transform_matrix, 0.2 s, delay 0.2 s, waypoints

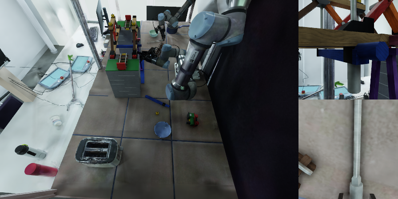R 255 -609 27, -19 -9 -98, 34 -94 2, 42. L 539 81 273, 90 -44 2, -44 -90 0, 31. Camera 384 1118 1019, 2 -57 -82, -100 -5 1
right matrix: 0.920 0.341 -0.192 0.255 0.331 -0.940 -0.086 -0.609 -0.210 0.016 -0.978 0.027; gripper: 0.042
left matrix: -0.014 -0.441 0.897 0.539 0.006 -0.897 -0.441 0.081 1.000 -0.001 0.015 0.273; gripper: 0.031

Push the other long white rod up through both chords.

right matrix: 0.920 0.341 -0.192 0.254 0.331 -0.940 -0.087 -0.610 -0.210 0.016 -0.977 0.020
left matrix: -0.005 -0.437 0.900 0.539 0.003 -0.900 -0.437 0.081 1.000 0.000 0.005 0.273; gripper: 0.032
